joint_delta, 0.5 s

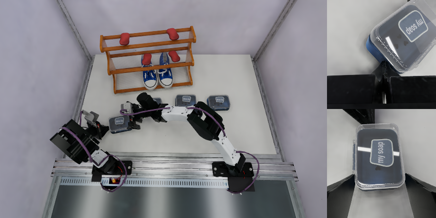R joints 58 132 90 12 -34 -26, 245 245 52, -10 90 -42, 98 16 12, 85. L joints 54 85 28 -35 67 76, 211 354 28, 73 -55 -40, -48 -83 27, 0. Camera -163 29 960, 47 2 -88, 2 -100 -1

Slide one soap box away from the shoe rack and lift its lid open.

R570405334678660316485 L506481473477496505500
